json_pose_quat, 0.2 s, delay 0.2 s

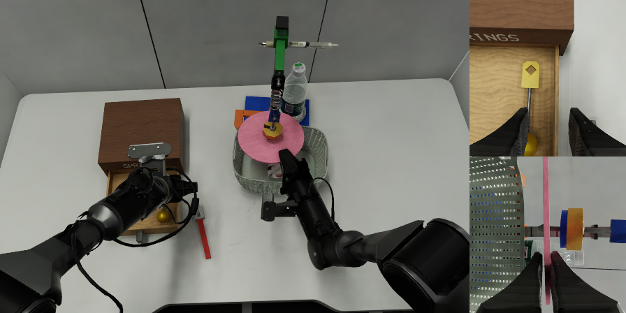R 414 -86 141, 95 27 -12, 12 1 99, 3. L 367 166 103, 45 0 -89, 5 -100 2, 28. Camera 11 6 880, 48 2 -88, -2 -100 -3
{"right": {"position": [0.414, -0.086, 0.141], "rotation": [0.394, 0.456, 0.592, 0.535], "gripper": 0.003}, "left": {"position": [0.367, 0.166, 0.103], "rotation": [0.007, 0.972, 0.025, 0.233], "gripper": 0.028}}

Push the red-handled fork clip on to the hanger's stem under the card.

{"right": {"position": [0.411, -0.088, 0.157], "rotation": [0.402, 0.449, 0.587, 0.541], "gripper": 0.000}, "left": {"position": [0.319, 0.135, 0.089], "rotation": [-0.007, 0.974, 0.061, 0.219], "gripper": 0.032}}
